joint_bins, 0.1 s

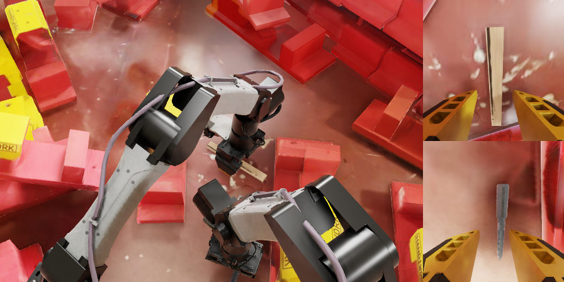R joints 57 126 66 -26 5 56, 211 42 28, 11 3 -99, 1 -100 -3, 45. L joints -18 149 110 -51 -5 -93, 452 124 17, 2 9 -100, 96 -27 -1, 55. Camera -127 -43 934, 54 22 -81, 38 -93 0

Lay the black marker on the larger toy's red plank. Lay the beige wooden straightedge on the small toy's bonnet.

128 128 128 129 128 128 122 128 128 128 128 128 128 149
